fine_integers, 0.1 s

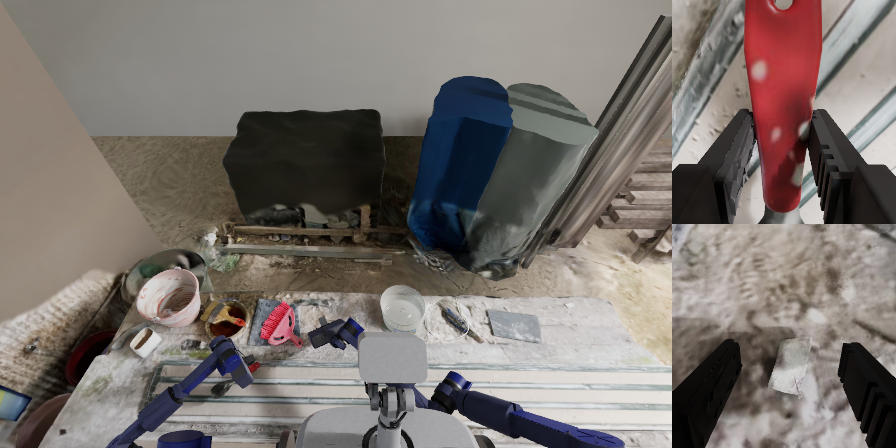R 543 170 29, 56 26 -79, 44 -90 2, 44. L 341 445 85, 3 -4 -100, -81 -59 0, 22. Camera -50 74 1318, 68 3 -74, 3 -100 -2
54253,17046,2904,-27788,-6534,-9555,4361,34116,44484,8465,27827,-14064,765,2226

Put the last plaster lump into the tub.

54240,17074,1850,-27759,-6552,-9574,4432,34112,44488,8442,27811,-14094,747,0
